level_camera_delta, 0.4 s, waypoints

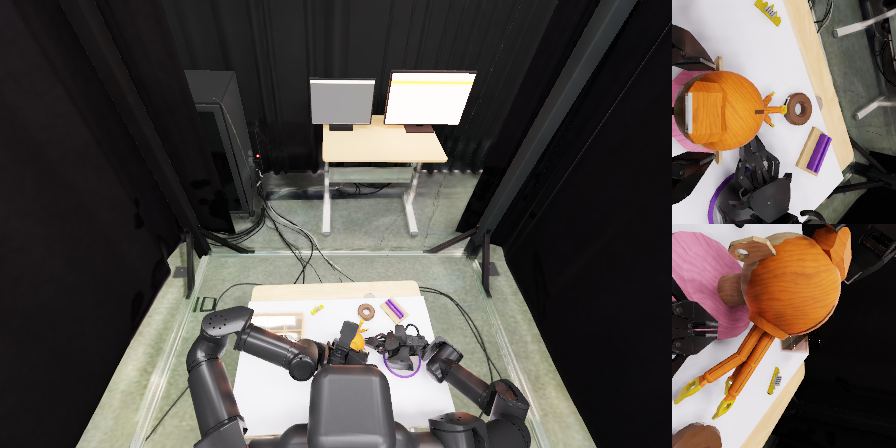R 149 1166 447, -93 31 20, 21 0 98, 0. L 69 1055 385, 27 76 59, 91 0 -41, 75. Camera 1211, 2 73 68, 100 -2 0

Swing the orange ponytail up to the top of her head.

R500500500500500500500 L500501500500500500467
